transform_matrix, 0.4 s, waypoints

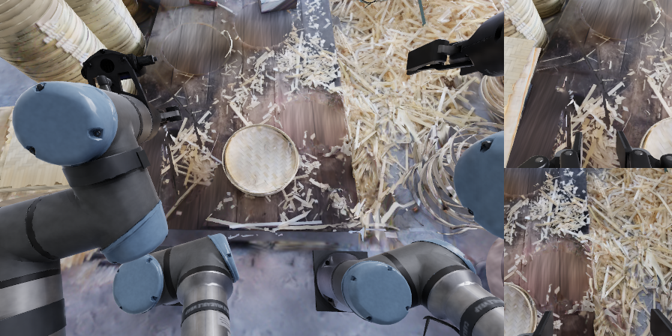R 382 -314 431, 49 -2 -87, -3 -100 1, 87. L 336 222 334, 52 18 -83, 27 -96 -4, 35. Camera 69 -12 769, 34 4 -94, 3 -100 -4
right matrix: 0.871 -0.027 0.490 0.382 -0.020 -1.000 -0.020 -0.314 0.491 0.007 -0.871 0.431; gripper: 0.087
left matrix: 0.808 0.273 0.523 0.336 0.209 -0.961 0.179 0.222 0.552 -0.036 -0.833 0.334; gripper: 0.035

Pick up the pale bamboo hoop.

left matrix: 0.617 0.576 0.536 0.283 0.422 -0.817 0.393 0.111 0.664 -0.016 -0.748 0.212
